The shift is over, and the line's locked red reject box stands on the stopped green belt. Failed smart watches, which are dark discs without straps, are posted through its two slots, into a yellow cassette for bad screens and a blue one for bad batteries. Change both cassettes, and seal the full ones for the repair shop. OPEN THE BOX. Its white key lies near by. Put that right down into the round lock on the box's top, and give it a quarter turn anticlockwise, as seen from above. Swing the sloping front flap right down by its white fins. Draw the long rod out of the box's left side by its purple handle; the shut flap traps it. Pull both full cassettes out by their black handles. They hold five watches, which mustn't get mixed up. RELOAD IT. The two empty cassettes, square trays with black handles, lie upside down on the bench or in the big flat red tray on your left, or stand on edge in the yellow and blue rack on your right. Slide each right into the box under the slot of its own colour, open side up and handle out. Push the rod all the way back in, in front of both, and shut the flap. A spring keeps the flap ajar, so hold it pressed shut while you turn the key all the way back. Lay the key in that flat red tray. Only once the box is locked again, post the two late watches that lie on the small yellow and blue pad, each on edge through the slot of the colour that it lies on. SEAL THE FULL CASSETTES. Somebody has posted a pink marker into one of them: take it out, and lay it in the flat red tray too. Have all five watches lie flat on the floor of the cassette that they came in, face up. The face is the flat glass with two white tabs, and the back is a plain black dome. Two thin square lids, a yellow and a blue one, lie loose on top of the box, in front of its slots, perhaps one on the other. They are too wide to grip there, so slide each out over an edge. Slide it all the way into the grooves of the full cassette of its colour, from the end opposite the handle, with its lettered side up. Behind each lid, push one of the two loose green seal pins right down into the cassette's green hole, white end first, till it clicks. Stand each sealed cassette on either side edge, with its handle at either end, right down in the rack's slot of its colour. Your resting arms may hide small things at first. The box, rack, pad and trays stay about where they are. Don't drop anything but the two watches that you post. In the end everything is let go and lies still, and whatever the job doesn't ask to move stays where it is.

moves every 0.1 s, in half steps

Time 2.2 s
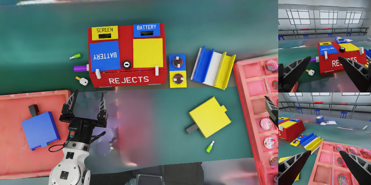C584 R599678266470557576593501536083e572667160 L449678268515528595599500485082e433653129

L491512505494502503492
L483524508487506504492
L470538516479510507500
L461552519472514510500
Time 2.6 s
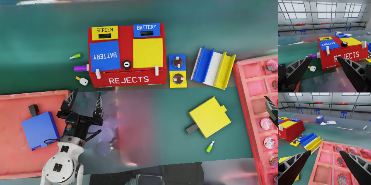C584 R599678266470557576593501536083e572667160 L445685270519540590598502479075e428655134

L472530514485508508500
L470532514485508508500
L465550518475514509500
L470532516483508506500
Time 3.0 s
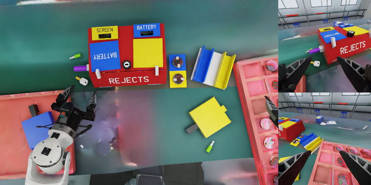C584 R599678266470557576593501536083e572667160 L439693273523553581596504471075e418657142

L472534516485508506500
L466550516475514509500
L470534514483510508500
L474528513485508504500
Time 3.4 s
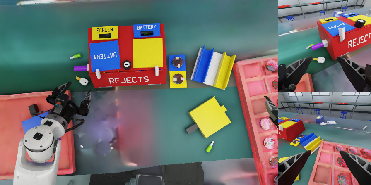C584 R599678266470557576593501536083e572667160 L434700276526565572593504463075e411657151

L476538511481512504500
L470536516483510506500
L483522508490506503500
L487518504492504503500
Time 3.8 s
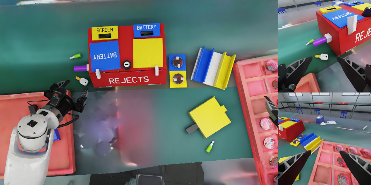C584 R599678266470557576593501536083e572667160 L430706278528572564590502458075e404655159

L487520504490506503500
L487518506492506503500e472484529
L487514506494504503500
L489514505494504503500
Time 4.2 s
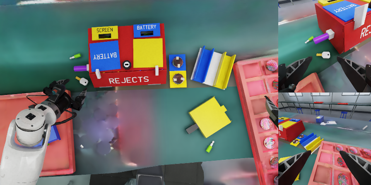C584 R599678266470557576593501536083e572667160 L427709279529576558589502454075e400653163

L494510503
L492510503496502501500
L492512501494504501500
L490510503494504501500
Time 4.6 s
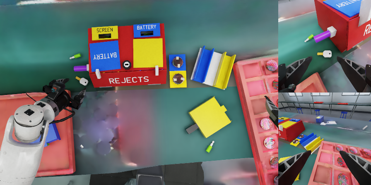C584 R599678266470557576593501536083e572667160 L426711280530578555588501452075e398652166

L494506501
L498502502
hold
hold
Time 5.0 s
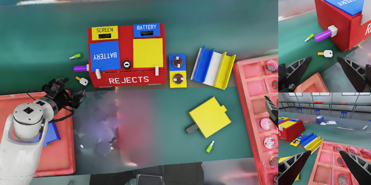C584 R599678266470557576593501536083e572667160 L426711280530579554587500451075e398652167

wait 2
L505512507500498500492
L510520515500498500492
L509516511500498500495
L505512511
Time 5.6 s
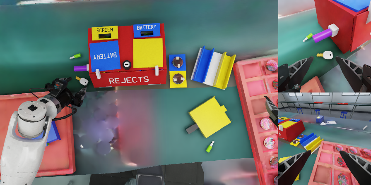C584 R599678266470557576593501536083e572667160 L427714282529579554588500452067e399654169

L505516511
L505516511
L505512511
L505510509
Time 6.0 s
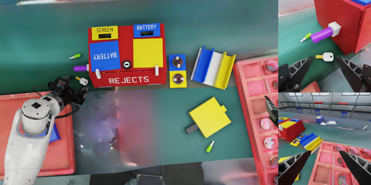C584 R599678266470557576593501536083e572667160 L428717284529579554588500452067e400655171

L505512509e497498510
L503512508e496498512
L499508506
L499502504500500500481
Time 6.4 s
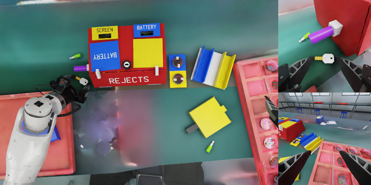C584 R599678266470557576593501536083e572667160 L429719285529579554588500452063e400655173

L500500502500500500481
L500500502500500500489
L500502500500500500494
L500500500500500500494
L500500500500500500494
L500500500500500500504
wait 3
L501480496
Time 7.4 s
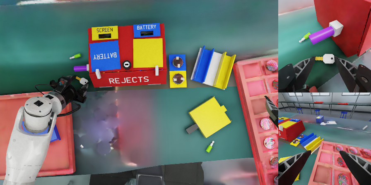C584 R599678266470557576593501536083e572667160 L429718285529579554588500452054e400655173

L501458492
L509436477502504500500
L519430462502508500500
L538444459500508500500
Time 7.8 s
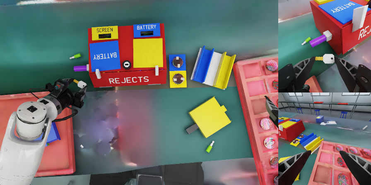C584 R599678266470557576593501536083e572667160 L431707279530579553587500450054e397651168

L551456463500508500500
L544472472502506498500e488484484
L546478474502506498500e489488488
L555484469500506502500
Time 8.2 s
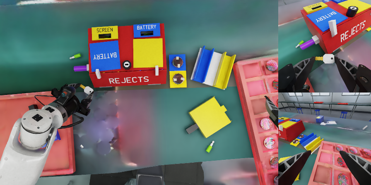C584 R599678266470557576593501536083e572667160 L440702273533579552584500446054e396649165

L552486473
L554490475500506498500
L560494474500506500500e500500502
L555496479e497498506
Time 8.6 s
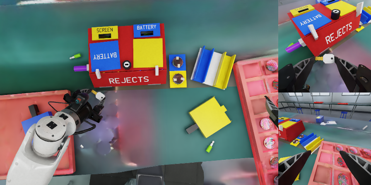C584 R599678266470557576593501536083e572667160 L452700268535579551583500444054e398651164

L555500481500506500500
L563504480500508500500
L557502483500506498500
L554508489502506498500
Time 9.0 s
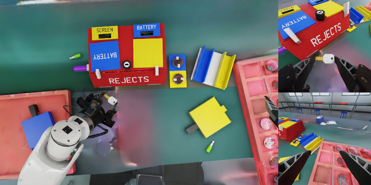C584 R599678266470557576593501536083e572667160 L463701264537579549580500440054e400654165

L560518490502506500500e509514519
L554518489e505508521
L545526496500504500500
L544536502500506500500
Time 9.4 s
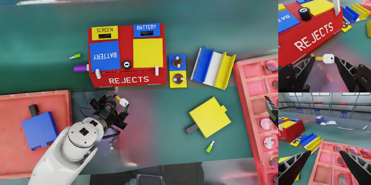C584 R599678266470557576593501536083e572667160 L474706263539579548578500437054e402656169

L542536502
L524532505500502500500
L513530506e495498522
L507528507500502500500e489494523
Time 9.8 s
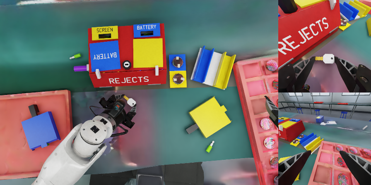C584 R599678266470557576593501536083e572667160 L479712263540578547577500436054e404658172

L503522504
L504518503
L504516503
L504514503e492494513
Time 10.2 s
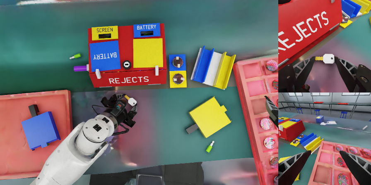C584 R599678266470557576593501536083e572667160 L480716264540579547576500435054e404658174

L502514500e490492515
L496516501
L498512502
L498504502
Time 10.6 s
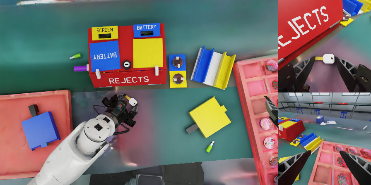C584 R599678266470557576593501536083e572667160 L480719264540579547576500435054e403657175

hold
hold
hold
L500500500500500500514
L500500500500500500514
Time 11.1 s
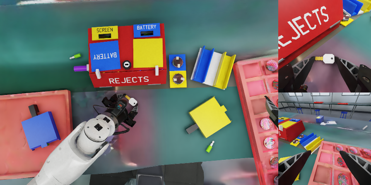C584 R599678266470557576593501536083e572667160 L480719264540579547576500435062e403657175

L500500500500500500509
hold
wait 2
L489482488
L481464479
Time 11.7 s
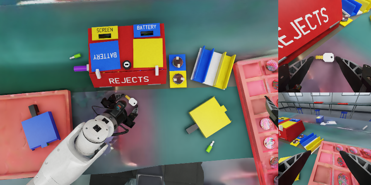C584 R599678266470557576593501536083e572667160 L478716263540579547576500435067e400655174

L457440478
L438426482
L433430491e433420491
L440442496e437416500
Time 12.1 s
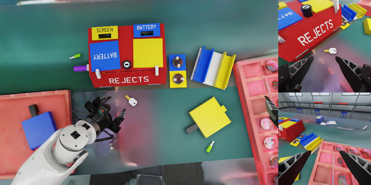C584 R599678266470557576593501536083e572667160 L466703260540579547576499435067e390643171

L453460502
L472474500
L488488496
L496494499e491486505
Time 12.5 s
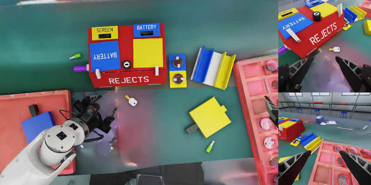C584 R599678266470557576593501536083e572667160 L460699260540579547576500435067e385635171

L503500496e495492505
hold
hold
R491492509500496498500e508496499
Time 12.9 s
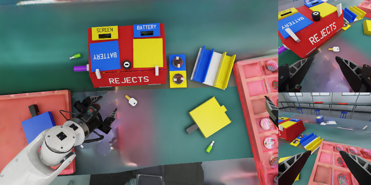C584 R599678266469557576593501537083e574666160 L461699260540579547576500435067e384634171

R464472529503486490500e533486498
R421452550506474483500e563470496
R372454551505462480500e585454495
R334480530496454481500e597440501
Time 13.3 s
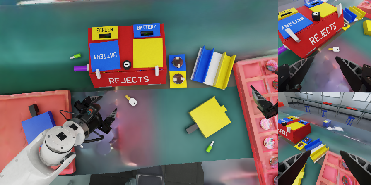C584 R580669276461558572584490554083e586659160 L461699260540579547576500435067e384634171

R315514493488450482500e596428505
R321542454480452485500e588422508
R349562423473460488500e573426510
R390562419475470491500e553438511
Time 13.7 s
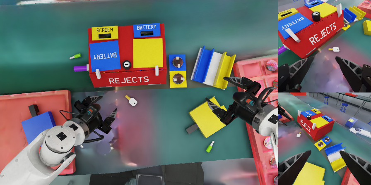C584 R548677267449570549563492577083e602646162 L461699260540579547576500435067e384634171

R436544439482482496500e531460506
R473518472492492499500e512484502
R495506491
hold
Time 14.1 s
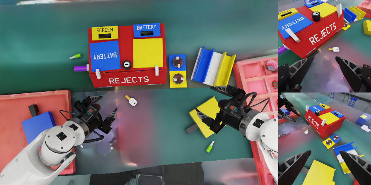C584 R542681261447573542559496581083e606642163 L461699260540579547576500435067e384634171

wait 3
R496500501e500502502
R487504506502502502500e497506506
R474512511501502504500e495510509
R460518513501502508500e492516515
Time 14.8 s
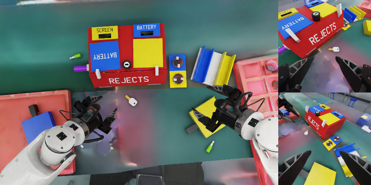C584 R539682263446572544560496580083e605643164 L461699260540579547576500435067e384634171

R447522517503502510500e487520520
R435526517502504512500e485524524
R425530516502504512500e484526530
R418534513500502512500e481526534
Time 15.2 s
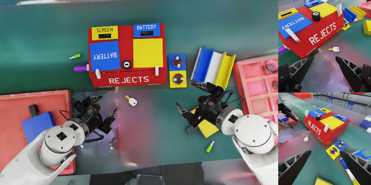C584 R526688266442566547562500578083e602647169 L461699260540579547576500435067e384634171

R412536508498502512500e481526540
R409536504499502510500e480524544
R407538498499502508500e480522546
R408542492e477520547
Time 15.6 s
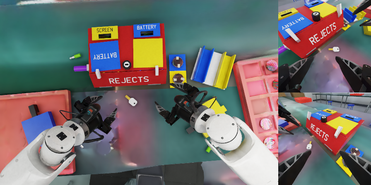C584 R508695267439563548564504577083e598652178 L461699260540579547576500435067e384634171

R414544482498500502500e477518547
R422542477496500497500e479514548
R431542475e479510548
R441540474499498494500e482508544
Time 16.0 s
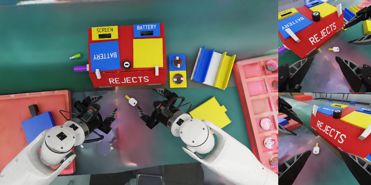C584 R493704263440564548565504576083e594655186 L461699260540579547576500435067e384634171

R455542472499498492500e482504540
R463536475499498492500e485502534
R475530478499500492500e488502529
R482520483e491500521
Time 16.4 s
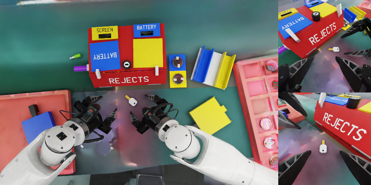C584 R487710258443568547565501576083e592655193 L461699260540579547576500435067e384634171

R491514491501498496500e496500512
R498506498e497500506
hold
hold
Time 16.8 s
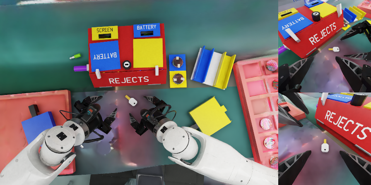C584 R486712257444568547564500577083e591655194 L461699260540579547576500435067e384634171

hold
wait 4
R498500500500500500463
R498500500500500500463
R500502500500500500476
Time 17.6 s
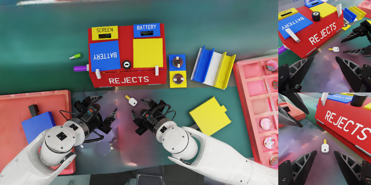C584 R486712257444568547564500577049e591655194 L461699260540579547576500435067e384634171

R502502500500500500494
hold
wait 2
R493508507500502500492
R488516513500502500492
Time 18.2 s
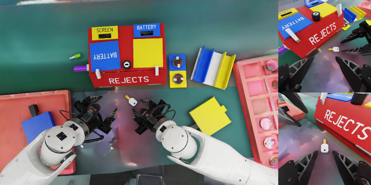C584 R485713258444568547565500576041e590656194 L461699260540579547576500435067e384634171

R486514512500502500495
R488512511
R487512510
R488514511
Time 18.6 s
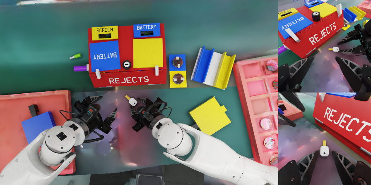C584 R483716261445568548565500576039e587658196 L461699260540579547576500435067e384634171

R491510507
R491508507
R491508507
R491510507
